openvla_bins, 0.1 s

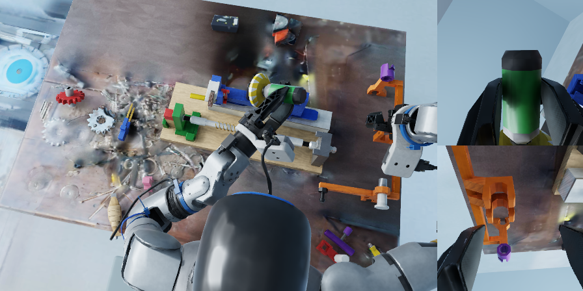R 319 -40 773, -2 -3 100, -98 -18 -2, 65. L 122 -86 723, 68 -73 4, 45 46 77, 31. Camera 859, 0 -31 -95

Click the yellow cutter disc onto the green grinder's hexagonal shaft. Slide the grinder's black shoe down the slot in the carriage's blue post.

131 132 129 123 131 127 200 131 129 129 131 121 128 49
